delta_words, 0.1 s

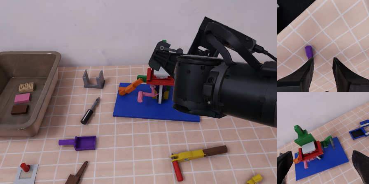R 97 321 368, 12 60 79, 89 28 -35, 100. L -472 472 116, -1 99 15, -80 -10 59, 32. Camera 543, -2 73 68, 100 3 0

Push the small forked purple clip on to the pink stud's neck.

R right 0 tipaway 0 open 1 L right 24 down 6 near 22 tipnear 1 ccw 6 tipright 7 open 1
